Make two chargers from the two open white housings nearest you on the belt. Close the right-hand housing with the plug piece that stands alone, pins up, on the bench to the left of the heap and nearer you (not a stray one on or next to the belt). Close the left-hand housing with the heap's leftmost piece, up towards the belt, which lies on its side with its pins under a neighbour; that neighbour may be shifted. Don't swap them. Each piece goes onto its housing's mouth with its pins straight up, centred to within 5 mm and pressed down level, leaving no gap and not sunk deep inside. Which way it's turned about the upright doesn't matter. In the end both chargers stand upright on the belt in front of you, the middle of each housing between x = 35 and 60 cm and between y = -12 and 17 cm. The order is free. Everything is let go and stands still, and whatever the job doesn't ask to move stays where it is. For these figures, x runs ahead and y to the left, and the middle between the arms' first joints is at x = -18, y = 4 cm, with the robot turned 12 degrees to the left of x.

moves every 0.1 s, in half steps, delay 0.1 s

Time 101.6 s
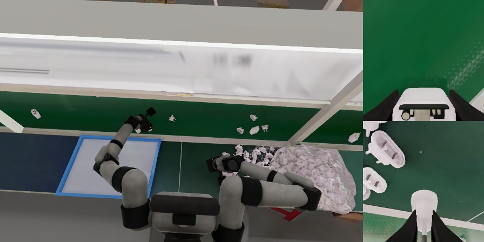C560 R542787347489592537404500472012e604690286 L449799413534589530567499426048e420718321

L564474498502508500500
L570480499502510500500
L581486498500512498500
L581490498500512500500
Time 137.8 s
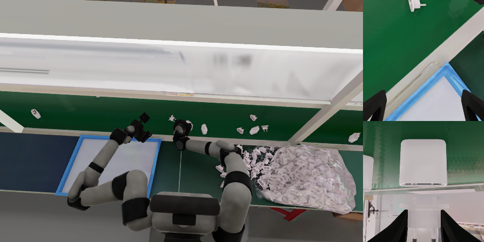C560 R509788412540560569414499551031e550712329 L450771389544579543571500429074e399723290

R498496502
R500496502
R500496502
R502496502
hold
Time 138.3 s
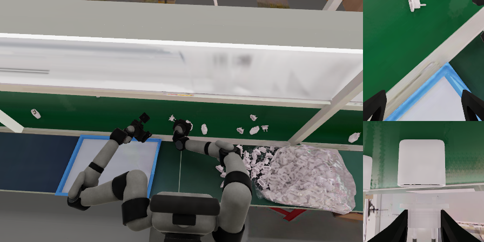C560 R509788412541560569414499551031e549712329 L450771389544579543571500429074e399723290

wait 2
R504500504
R505502507
R505504507
R505506507
R502510504
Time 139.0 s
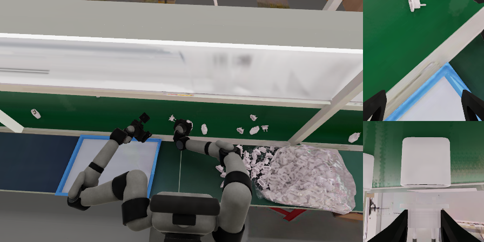C560 R511788412542559569415500552031e549712329 L450771389544579543571500429074e399723290

R496512504
R492512501
R490510501
R492508503
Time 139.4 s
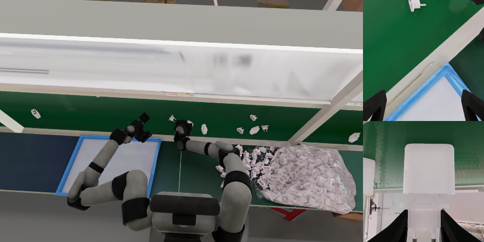C560 R511790413542559569415500552031e549713328 L450771389544579543571500429074e399723290

R494508503
R496508500
R496510498
R496510496
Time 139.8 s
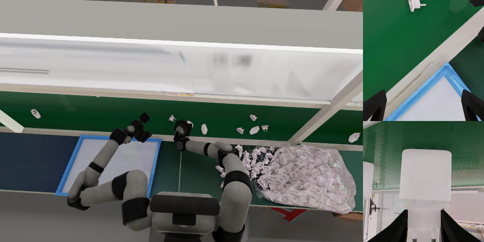C560 R511791413542559569415500552031e548714328 L450771389544579543571500429074e399723290

R499514494
R501516494
R501518492
R503520490
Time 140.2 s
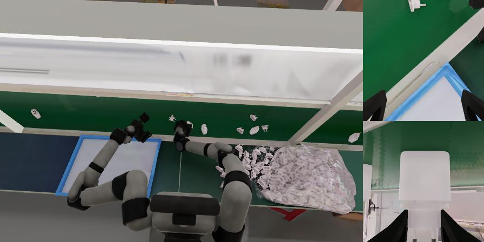C560 R511792413541558570414499552031e548715328 L450771389544579543571500429074e399723290

R501522488
R501524486
R503520488
R503520488
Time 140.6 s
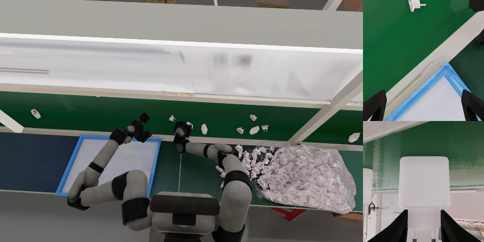C560 R510793412541558570414498551031e548716328 L450771389544579543571500429074e399723290

R503520488
R501512494
R498504500
R498498502
R497494506
R498496504
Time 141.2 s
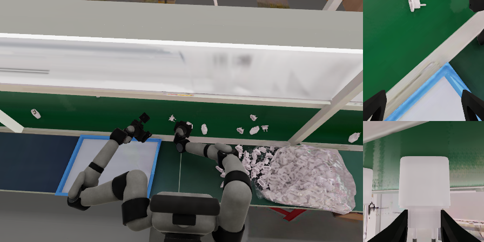C560 R510793412541558570414499551031e548716328 L450771389544579543571500429074e399723290

hold
hold
hold
hold
hold
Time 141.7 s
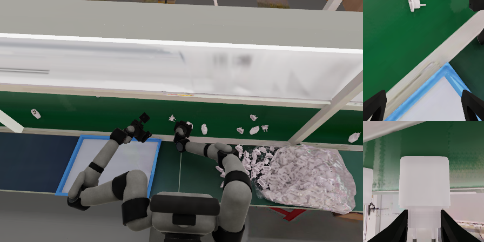C560 R511793412541559570414499551031e548715328 L450771389544579543571500429074e399723290

hold
R500500502500500500533
R500500500500500500533
R500500500500498500521
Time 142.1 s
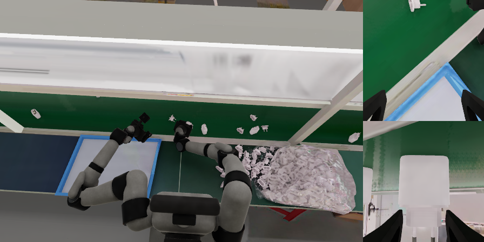C560 R510793412541559569414499552059e548715328 L450771389544579543571500429074e399723290

hold
hold
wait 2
R493492489
R486484479
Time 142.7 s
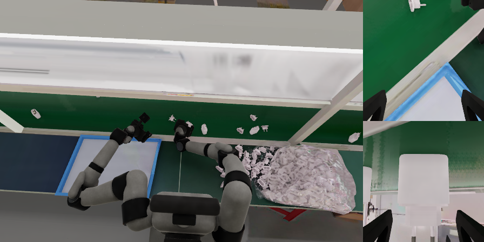C560 R510792412540559570414499551062e549715328 L450771389544579543571500429074e399723290

R479468464
R480456454
R478440452
R478430452
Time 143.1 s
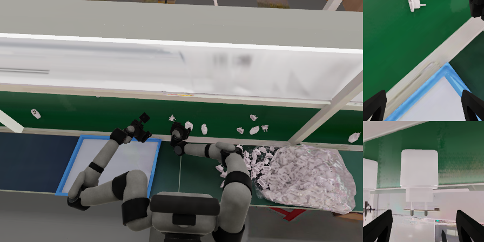C560 R504786404539560570413499549062e552711328 L450771389544579543571500429074e399723290

R480418454
R480414454
R492448475
R503484494e494478503
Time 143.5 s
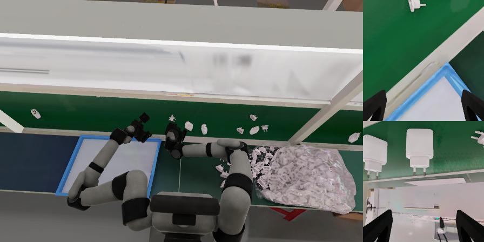C560 R498770395538559571413498549062e555703329 L450771389544579543571500429074e399723290

R512504499500506498500e492490503
R506498501
R496494500
R498496502
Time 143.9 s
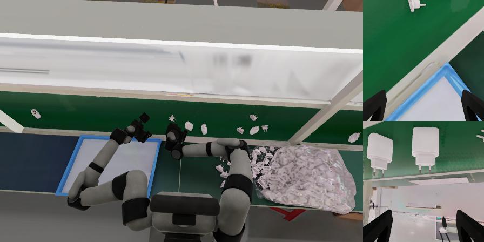C560 R500770394541559569414500550062e555700329 L450771389544579543571500429074e399723290

hold
hold
hold
hold
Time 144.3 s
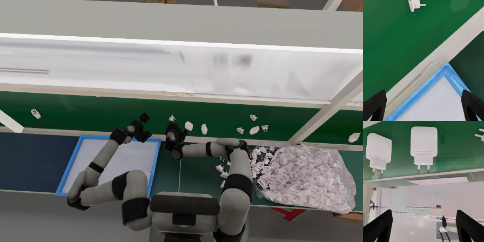C560 R500770394541559569414500551062e554700329 L450771389544579543571500429074e399723290

hold
hold
hold
hold
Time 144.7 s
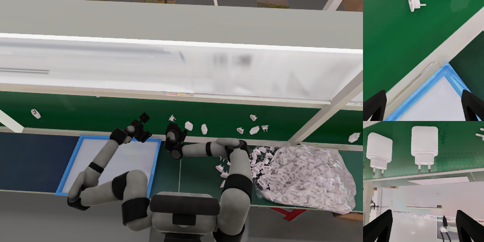C560 R500770394541559569414500551062e554700329 L450771389544579543571500429074e399723290

hold
hold
hold
hold
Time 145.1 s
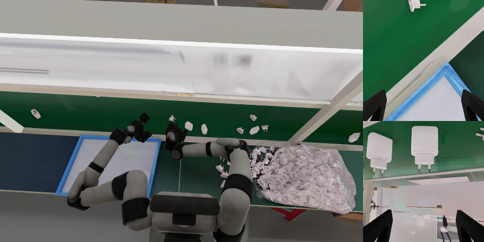C560 R500770394541559569414500551062e554700329 L450771389544579543571500429074e399723290

hold
hold
hold
hold
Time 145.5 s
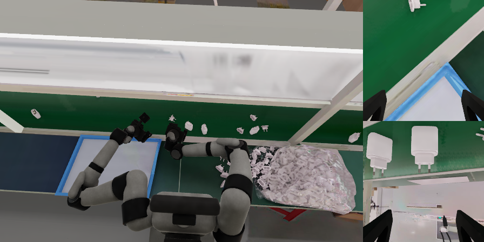C560 R500770394541559569414500551062e554700329 L450771389544579543571500429074e399723290

done
